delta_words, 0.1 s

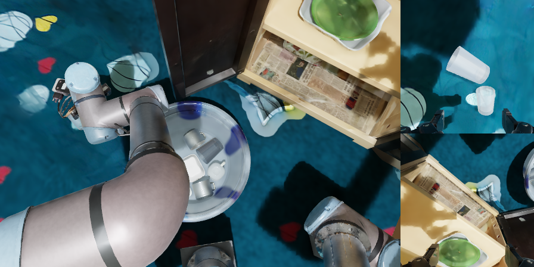R 463 479 237, -10 88 46, -99 -3 -17, 87. L -373 879 320, -31 95 11, -70 -14 -70, 79. Camera 1101, 0 97 25, 100 0 0

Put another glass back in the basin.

R open 1 L left 84 down 71 away 18 tipnear 1 ccw 2 tipleft 3 close 4
